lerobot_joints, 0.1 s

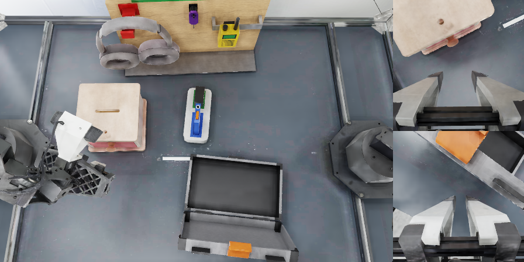R joints 52 32 -13 -33 97 115, -259 -131 129, 64 19 -74, 47 -86 19, 13. L joints -27 -16 42 29 67 -105, -39 215 133, 37 -18 -91, -42 -91 0, 40. Camera -163 -9 792, 30 -1 -96, 0 -100 1
{"right_j1.pos": 52.2, "right_j2.pos": 32.3, "right_j3.pos": -13.3, "right_j4.pos": -33.3, "right_j5.pos": 97.4, "right_j6.pos": 115.0, "right_grip.pos": 21, "left_j1.pos": -27.0, "left_j2.pos": -15.7, "left_j3.pos": 42.3, "left_j4.pos": 29.2, "left_j5.pos": 67.1, "left_j6.pos": -105.2, "left_grip.pos": 64}

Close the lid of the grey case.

{"right_j1.pos": 52.1, "right_j2.pos": 31.4, "right_j3.pos": -13.4, "right_j4.pos": -34.0, "right_j5.pos": 97.8, "right_j6.pos": 115.5, "right_grip.pos": 19, "left_j1.pos": -27.0, "left_j2.pos": -15.7, "left_j3.pos": 42.3, "left_j4.pos": 29.2, "left_j5.pos": 67.1, "left_j6.pos": -105.2, "left_grip.pos": 64}
